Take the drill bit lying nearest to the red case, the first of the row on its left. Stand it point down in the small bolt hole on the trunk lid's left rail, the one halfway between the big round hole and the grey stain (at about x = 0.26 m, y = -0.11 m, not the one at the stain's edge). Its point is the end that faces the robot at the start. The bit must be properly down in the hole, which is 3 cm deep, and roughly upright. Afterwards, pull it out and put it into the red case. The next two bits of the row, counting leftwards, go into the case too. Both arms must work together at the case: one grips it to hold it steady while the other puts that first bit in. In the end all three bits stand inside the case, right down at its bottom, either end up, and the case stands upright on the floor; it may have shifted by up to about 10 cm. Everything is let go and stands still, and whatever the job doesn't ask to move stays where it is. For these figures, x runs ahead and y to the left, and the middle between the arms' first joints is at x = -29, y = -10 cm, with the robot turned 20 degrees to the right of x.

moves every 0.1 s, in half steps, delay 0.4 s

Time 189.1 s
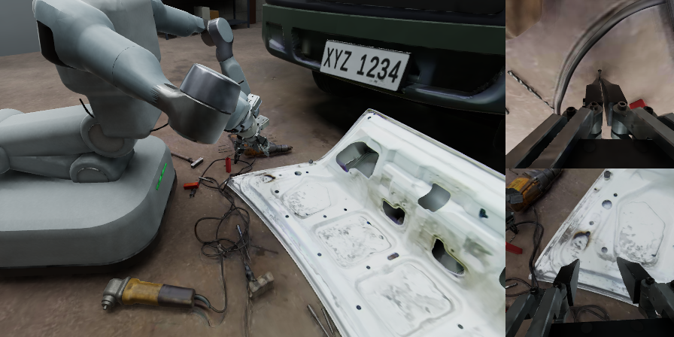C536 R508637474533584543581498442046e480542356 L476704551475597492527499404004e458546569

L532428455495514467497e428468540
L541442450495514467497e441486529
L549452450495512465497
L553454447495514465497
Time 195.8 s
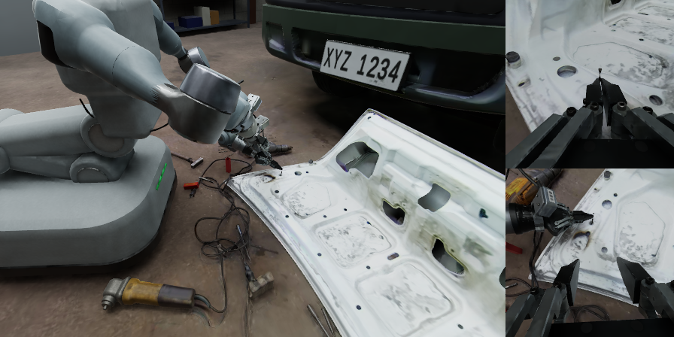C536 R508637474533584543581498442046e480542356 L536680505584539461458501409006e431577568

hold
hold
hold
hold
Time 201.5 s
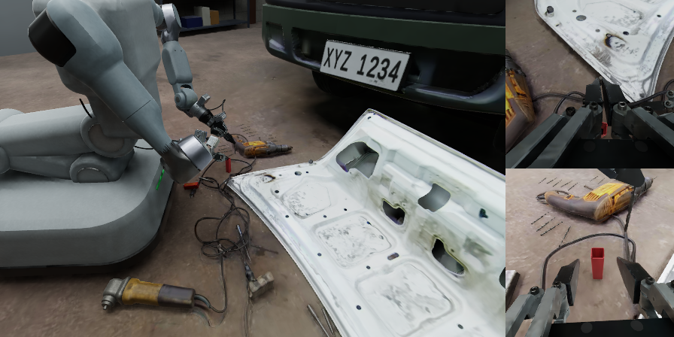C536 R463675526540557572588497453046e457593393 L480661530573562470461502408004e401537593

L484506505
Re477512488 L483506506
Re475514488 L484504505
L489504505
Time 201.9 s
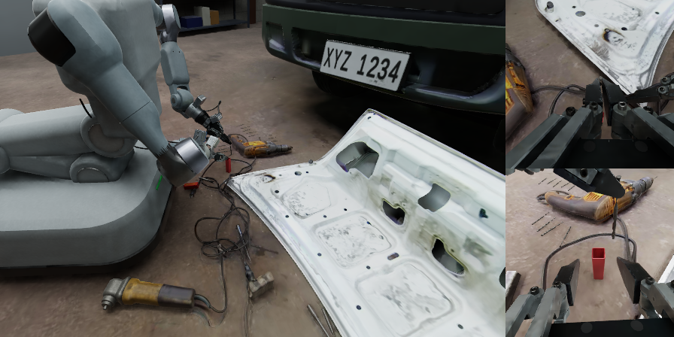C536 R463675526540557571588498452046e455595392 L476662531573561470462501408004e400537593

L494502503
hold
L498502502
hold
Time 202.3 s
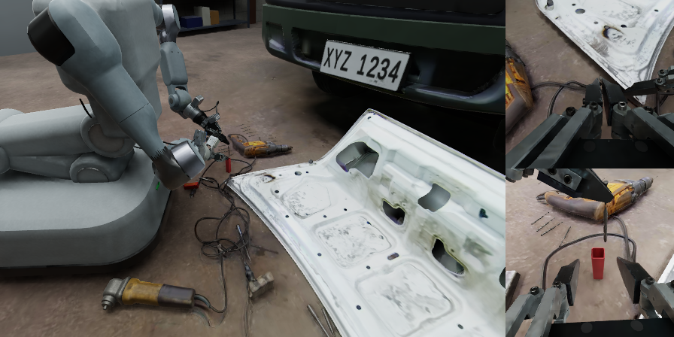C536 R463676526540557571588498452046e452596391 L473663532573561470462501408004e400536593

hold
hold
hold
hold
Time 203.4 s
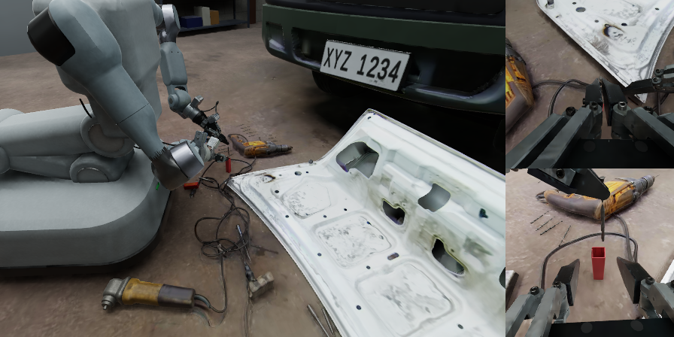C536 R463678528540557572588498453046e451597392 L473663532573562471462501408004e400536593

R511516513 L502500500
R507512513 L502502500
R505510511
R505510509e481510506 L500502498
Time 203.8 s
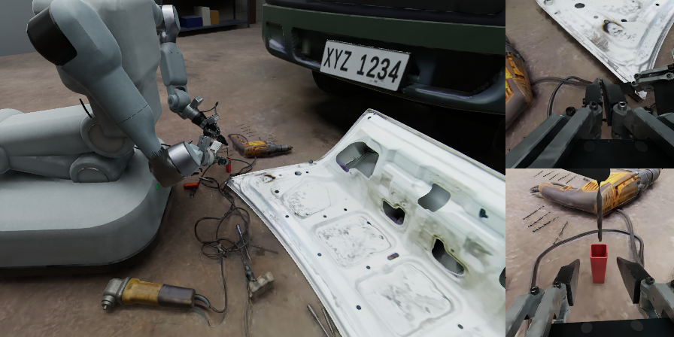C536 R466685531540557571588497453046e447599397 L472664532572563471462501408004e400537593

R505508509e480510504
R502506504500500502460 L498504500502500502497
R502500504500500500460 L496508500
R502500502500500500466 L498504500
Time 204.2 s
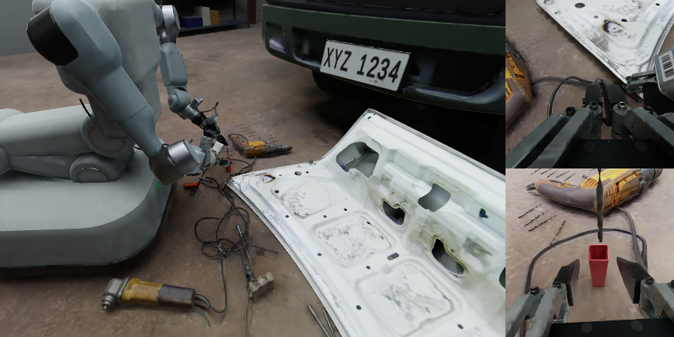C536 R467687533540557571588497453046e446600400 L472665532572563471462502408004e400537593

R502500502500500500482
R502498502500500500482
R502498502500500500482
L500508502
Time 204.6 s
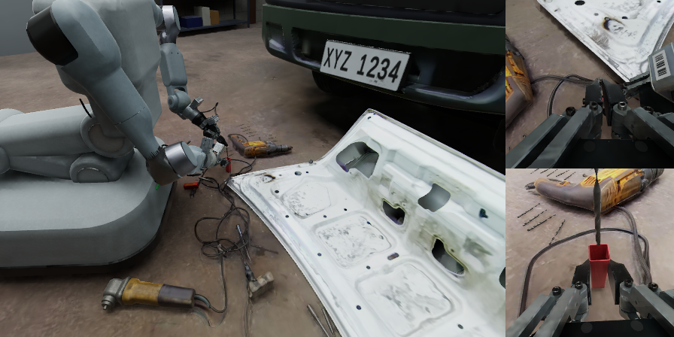C536 R467688534540558571588497453019e444601401 L472666532572563472462502408004e400537593

L500514502
L500518502
L500520500
L498522500
L498522500
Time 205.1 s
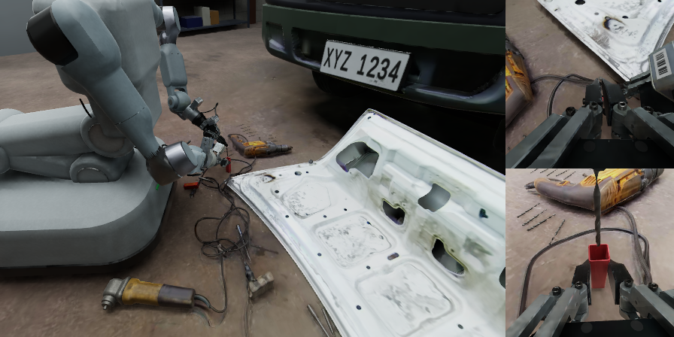C536 R467688534540558571588498453019e444601401 L472666533572563472462502408004e400538592

L498520500
L500520500
L498520498
L498522500
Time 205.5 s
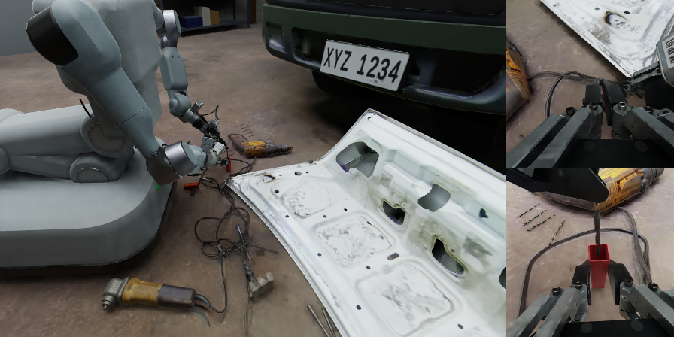C536 R468688534540558571588497453019e444601401 L472670533572563472462502408004e401542592

L498514500
L500514500
L500518500
L498520498e488516495
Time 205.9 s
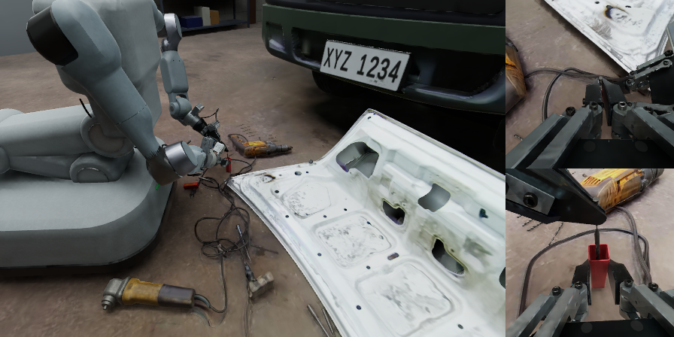C536 R468688534540558571588497453019e444601401 L472674533572563472462502408004e401545591

L498518500e486514495
L500516500
L502514500
L502514500
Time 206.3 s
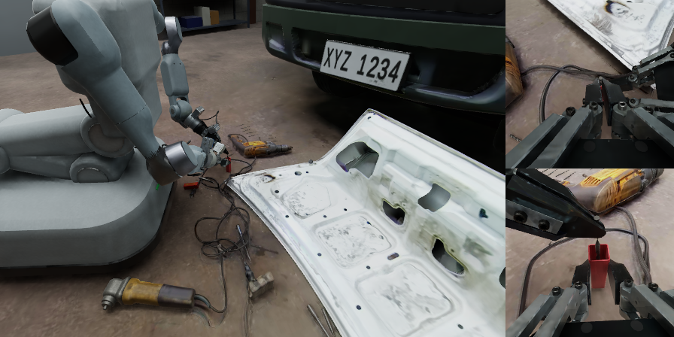C536 R468688534540558571588497453019e444601401 L472677533572563472462502408004e402548590

L502510500
L502508500500500502514
L502506498500500502511
L504502498500500500508
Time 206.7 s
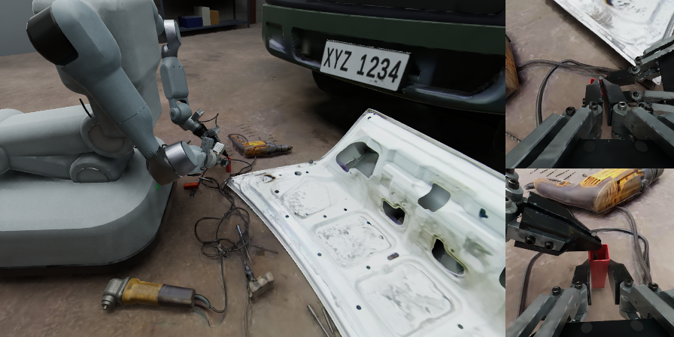C536 R468688534540558571588497453019e444601401 L471681533572564472462502408004e400551589

L506500499e490504499
L506498501
hold
hold
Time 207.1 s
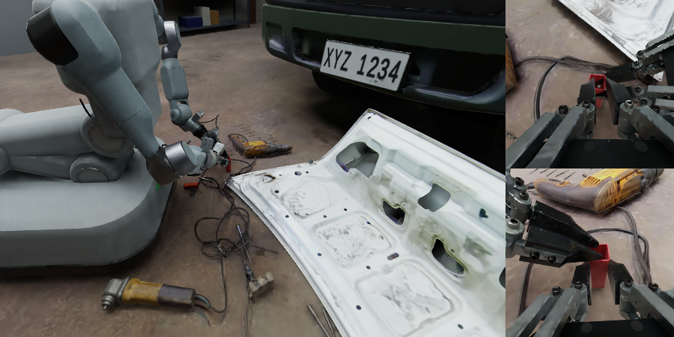C536 R468688534540558571588497453019e444601401 L471682533571564472462501408014e400552589

hold
hold
L494478526498484500500
L481456549498468502500
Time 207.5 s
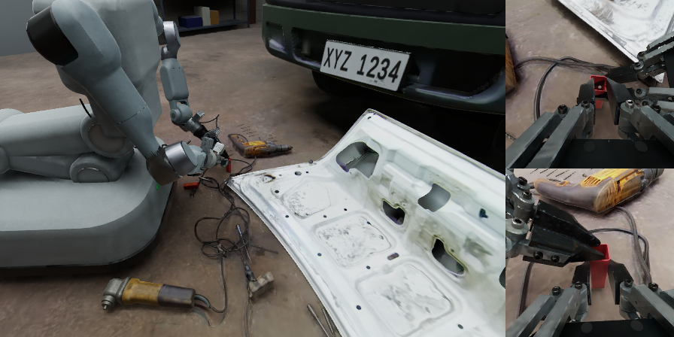C536 R468688534540558571588497453019e444601401 L471682533571564472462502408014e399552589

L479466548500464504500
L487482533498464504500
L493492531498462502506
L493496531498462502506
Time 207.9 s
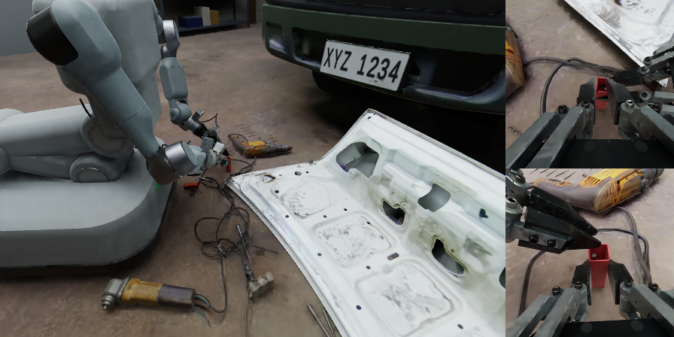C536 R468688534540558571588497453019e444601401 L471680537573564478470501405014e399550589

L491500529498462502506e477520492
L493500531498462502500e473522489
L491504533498460504500
L493506533500460502500
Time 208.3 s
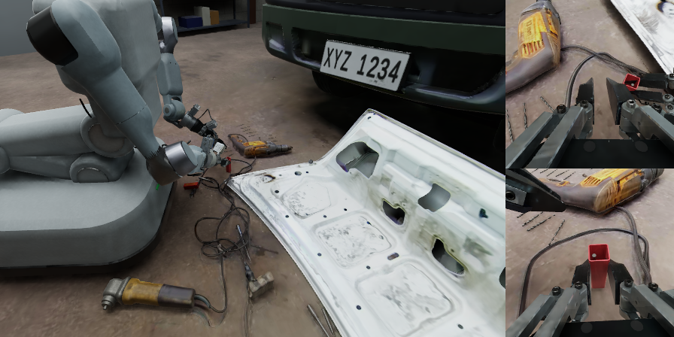C536 R468688534540558571588497453019e444601401 L468676547575566498497501400017e397548590

L495512530500462502505
L493518530498462502505
L495530530498460500500e469552471
L493542530500460502500e461566460
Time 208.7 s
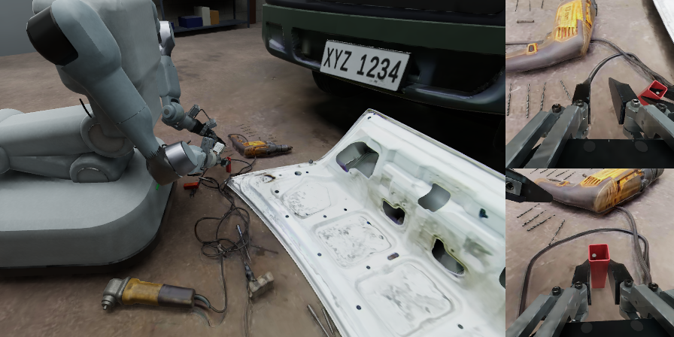C536 R468688534540558571588497453019e444601401 L466677555571567519525501403021e393552588

L487550529500466504500
L492544523502476502500
L494536520502482500500
L499528514502484500500e469538467
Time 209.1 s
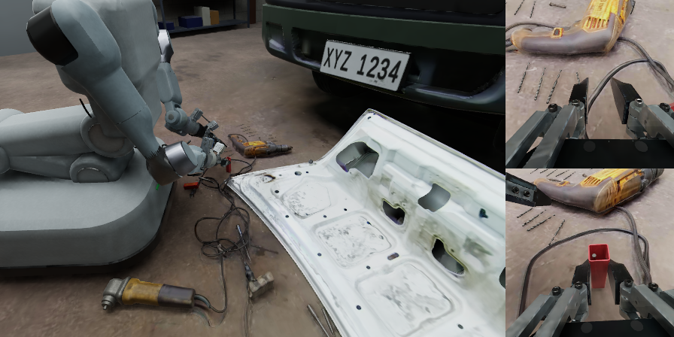C536 R468688534540558571588497453019e444601401 L464682561563569537551500414026e390561584

L501522514502486500500e463534466
L493522511500492500500
L493518509
L495516506
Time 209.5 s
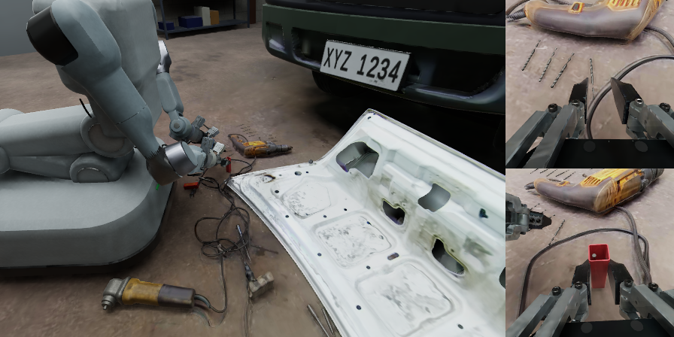C536 R468688534540558571588497453019e444601401 L462691564555569547565501424026e387571577

L498514502e474516480
L498514504e470516475
L493514507
L495508506
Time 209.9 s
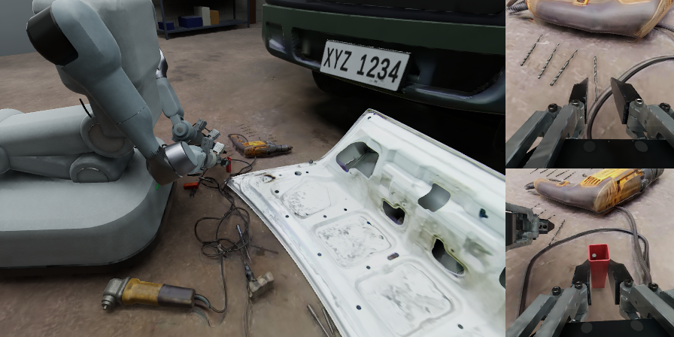C536 R468688534540558571588497453019e444601401 L462694565553569549568501426026e383575573

hold
hold
hold
L505510509500500500492
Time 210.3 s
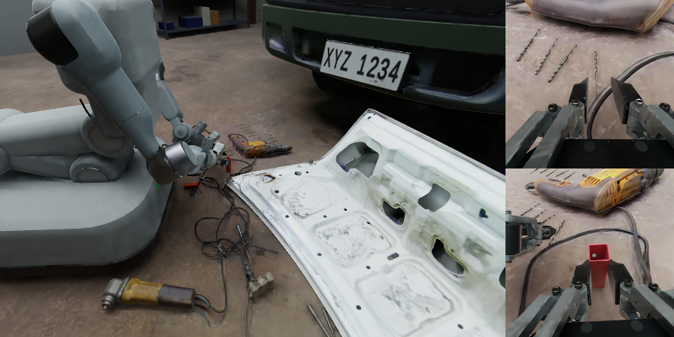C536 R468688534540558571588497453019e444601401 L462697565553569549568501427026e379578570

L509518513500500502492
L509516515502500500494
L509512509e486514481
L502516504e480516478
L495516506
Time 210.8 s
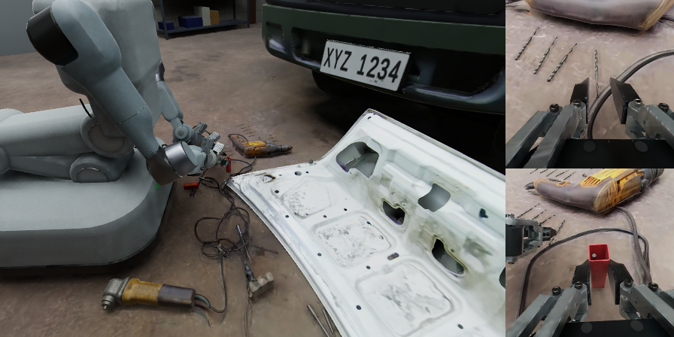C536 R468688534540558571588497453019e444601401 L462699566552570549568501426022e379578569

L495514506
L498514502
L502514500e488512481
L502508500e486510483
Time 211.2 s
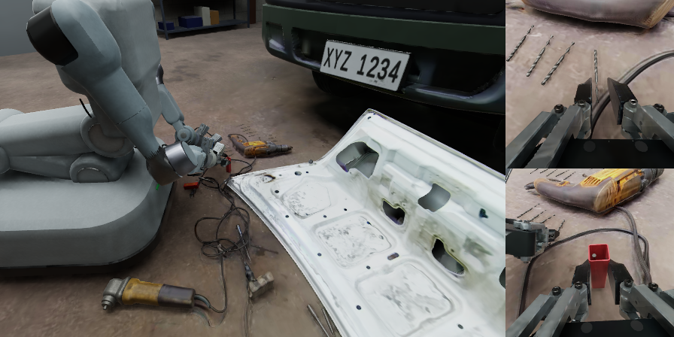C536 R468688534540558571588497453019e444601401 L464701567553569549568501426018e378581566

L494506501
L490508501
L490508501
L490506501
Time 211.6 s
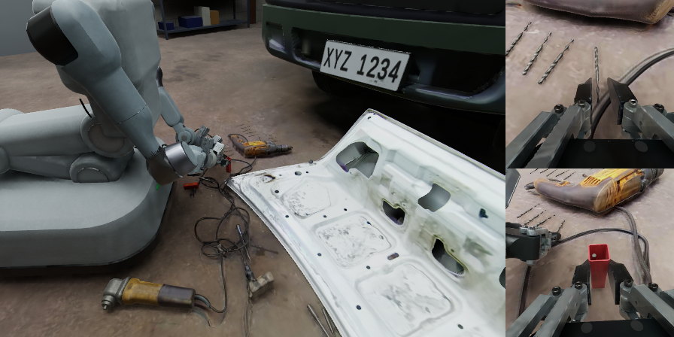C536 R468688534540558571588497453019e444601401 L465703567554568550568501426018e377583564

L490506501
L490508501
L490508501
L490506501
L490506501500498504482
L490506501500498504482
L492506497498500502490
L494506495
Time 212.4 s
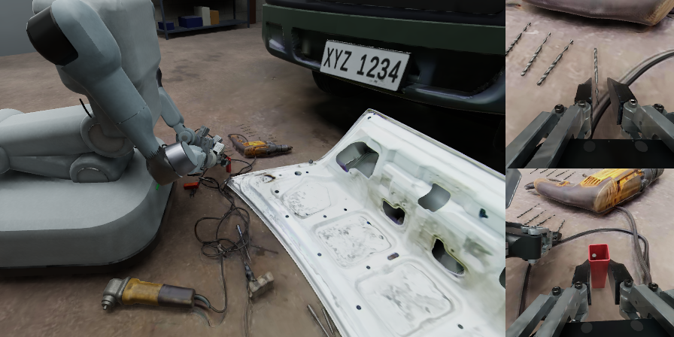C536 R468688534540558571588497453019e444601401 L465703567554568550568500426018e376583563

L494506495
L494504495
L504468504489496505497
L513430513481492506497
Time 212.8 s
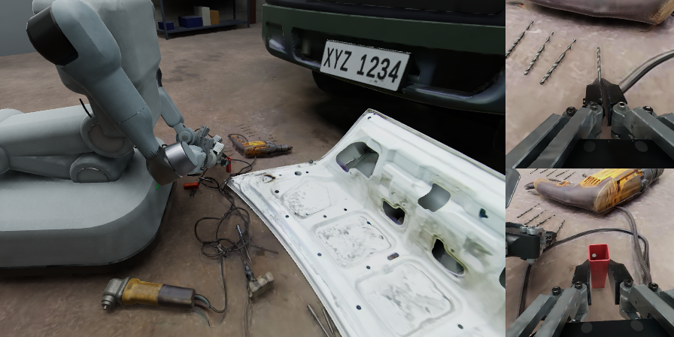C536 R468688534540558571588497453019e444601401 L464704568553569550568501427004e376583563

L522410506475488506497
L515418485469484505497
L511434473465482507497e487446533
L508446475467484507497e488456525
L508452479467484507497
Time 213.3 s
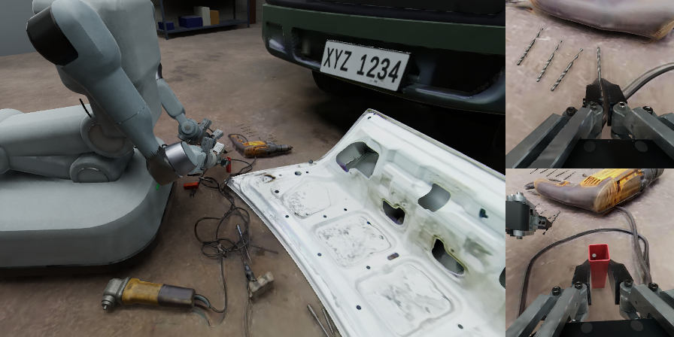C536 R468688534540558571588497453019e444601401 L464696570547575546572497431004e375576570

L508458479467482507497
L512462479469482507497
L510466477469484507497
L508466481469484507497
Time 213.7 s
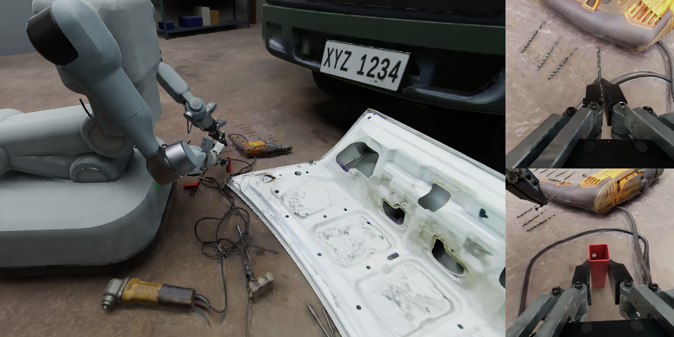C536 R468688534540558571588497453019e444601401 L465685565536588531581487443004e374565577

L506468482469482507497
L508468483467482507497
L506470482467482509497
L505470488471482509497
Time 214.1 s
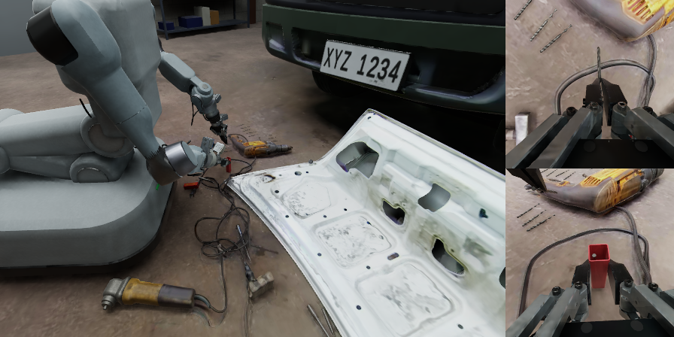C536 R468688534540558571588497453019e444601401 L465679560527595513589480459004e375559581

L505472488471482509497
L503474486469482509497e480530478
L503476486469482509497e475546468
L508476481467480509497
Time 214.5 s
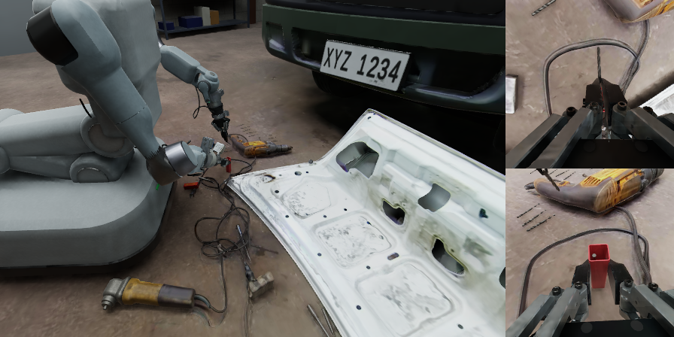C536 R468688534540558571588497453019e444601401 L466673553521597491595478476004e374556582

L514476481469480507497
L510482479469482507497e492562457
L506486474469482509497e486608416
L513492467467478509497
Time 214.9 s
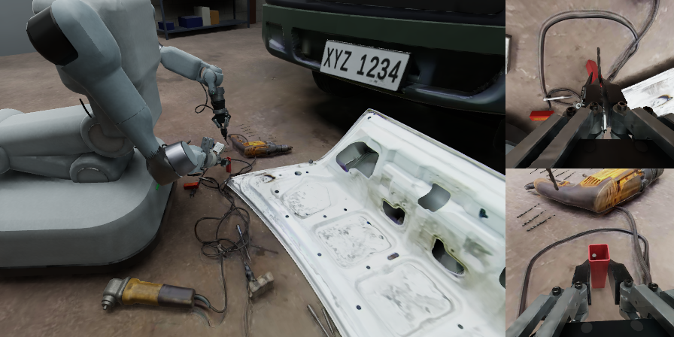C536 R468688534540558571588497453019e444601401 L466668548516594470598482494004e371562578

L520496462467478507497
L515504463471482507497e519578421
L513506467475486506497
L512506477482490502497
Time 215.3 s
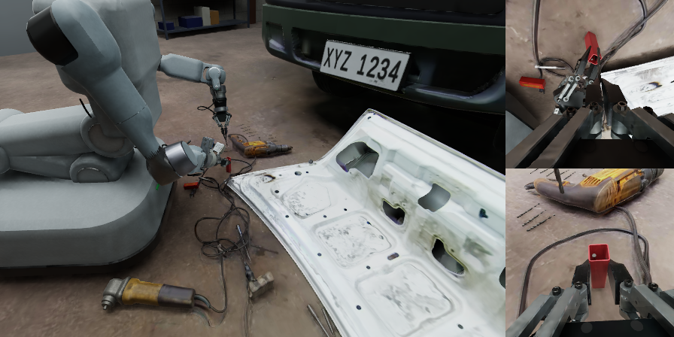C536 R468688534540558571588497453019e444601401 L466664541514586451599489510004e370575567

L508506483486492503497
L505508492494496501497
L504510500
L502512500
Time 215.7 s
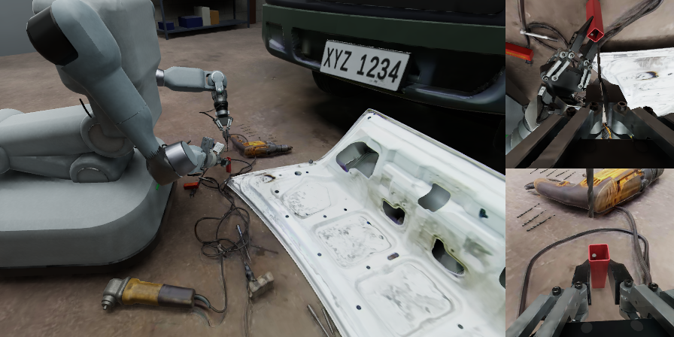C536 R468688534540558571588497453019e444601401 L468665533516576437597497522004e372590553

L502514498
L502516498
L502514500e501496508
L500508498e499494508
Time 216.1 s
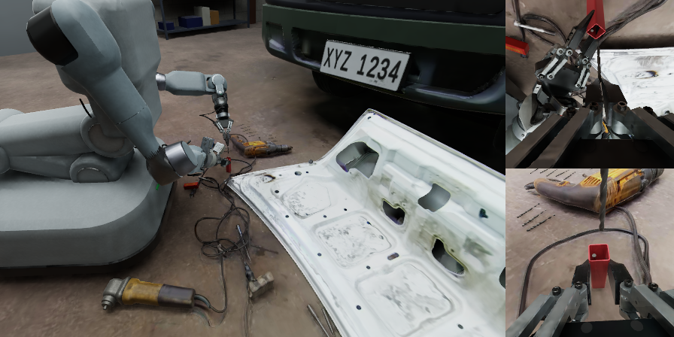C536 R468688534540558571588497453019e444601401 L469667531517573434597499525004e374593549

hold
hold
hold
hold
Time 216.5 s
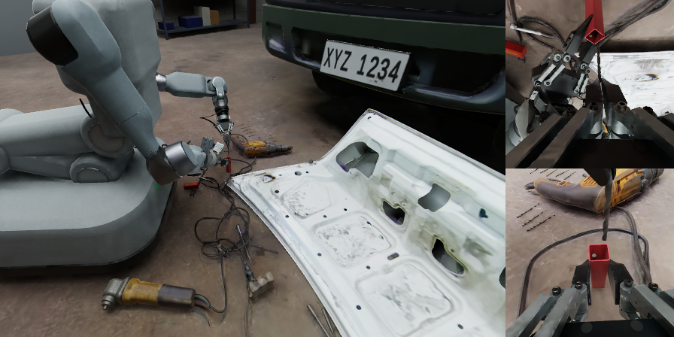C536 R468688534540558571588497453019e444601401 L469669531518573434597499525004e375593549

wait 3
L500506502
L498514502
L498516502
L500516502
L504518500
L504520498
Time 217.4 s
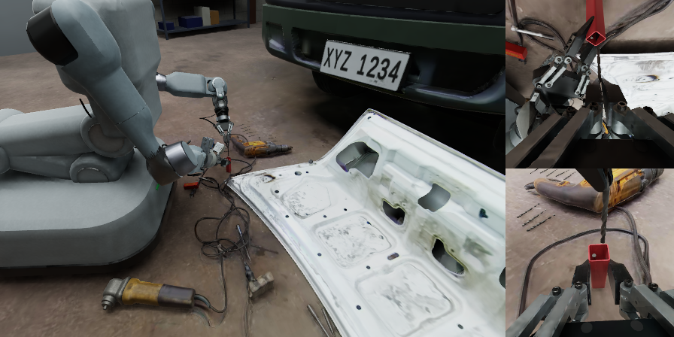C536 R468688534540558571588497453019e444601401 L469670531517573434597499525004e375593549

L502520498
L502520498
L502520498
L504514498
